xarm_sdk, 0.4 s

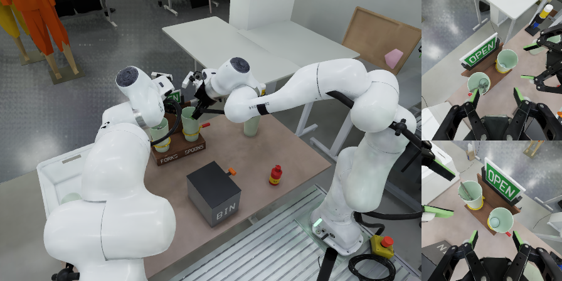R 592 -83 261, 51 23 -83, 61 -78 15, 83. L 599 45 294, 34 -42 -84, -67 -73 9, 83. Camera -182 337 982, 59 -38 -72, -54 -84 1
right.set_servo_cartesian([592.3, -83.0, 261.5, 169.5, -32.3, 43.6])
right.set_gripper_position(850)
left.set_servo_cartesian([598.6, 45.3, 294.4, 173.7, -32.6, -39.3])
left.set_gripper_position(850)

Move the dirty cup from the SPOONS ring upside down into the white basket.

right.set_servo_cartesian([600.7, -133.7, 251.6, 175.5, -30.6, 51.2])
left.set_servo_cartesian([576.5, 6.2, 253.2, 181.0, -34.3, -30.9])
